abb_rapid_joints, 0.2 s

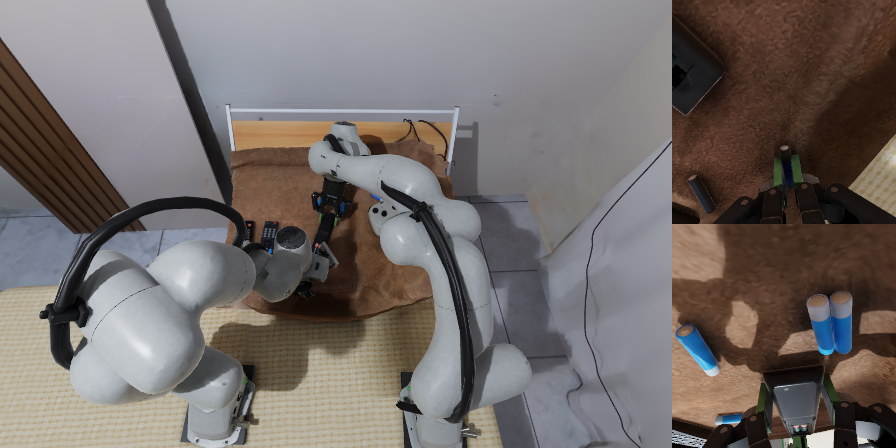R joints 17 47 10 -78 12 101 36, 535 25 14, -49 12 -86, -24 -97 0, 50. L joints -18 -10 -21 -165 -9 156 23, 280 98 16, 0 0 -100, -79 -62 0, 10. Camera -121 -5 1112, 51 0 -86, 4 -100 2
T_ROB_R: MoveAbsJ [17.4,47.0,9.5,-78.2,11.7,101.0,36.1], vmax, fine, tool0;
T_ROB_R: g_MoveTo 49.8;
T_ROB_L: MoveAbsJ [-17.8,-9.7,-20.7,-165.4,-8.5,156.3,22.6], vmax, fine, tool0;
T_ROB_L: g_MoveTo 9.7;

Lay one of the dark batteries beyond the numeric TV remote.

T_ROB_R: g_MoveTo 9.8;
T_ROB_L: MoveAbsJ [-18.9,-15.2,-20.0,-165.1,-10.6,150.5,24.0], vmax, fine, tool0;
T_ROB_L: g_MoveTo 0.0;
